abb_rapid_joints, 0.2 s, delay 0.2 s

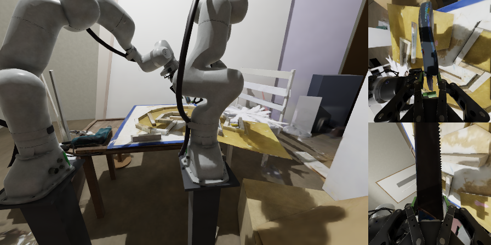R joints -28 19 5 -122 50 97 -31, 482 -301 174, -6 88 -48, -37 -46 -81, 73. L joints -45 28 -5 -96 -25 139 150, 437 -293 207, -6 -42 -90, 3 90 -43, 42. Camera -579 -153 414, 93 -12 -36, -13 -99 0
T_ROB_R: MoveAbsJ [-28.1,18.9,4.8,-121.9,50.3,97.0,-30.7], vmax, fine, tool0;
T_ROB_R: g_MoveTo 73.1;
T_ROB_L: MoveAbsJ [-45.5,28.0,-5.2,-96.3,-24.6,139.1,149.9], vmax, fine, tool0;
T_ROB_L: g_MoveTo 41.6;

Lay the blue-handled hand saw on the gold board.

T_ROB_R: MoveAbsJ [-28.0,19.0,4.8,-121.7,50.3,97.0,-30.8], vmax, fine, tool0;
T_ROB_R: g_MoveTo 31.8;
T_ROB_L: MoveAbsJ [-45.3,28.1,-5.6,-96.6,-23.3,139.9,148.7], vmax, fine, tool0;
T_ROB_L: g_MoveTo 0.0;
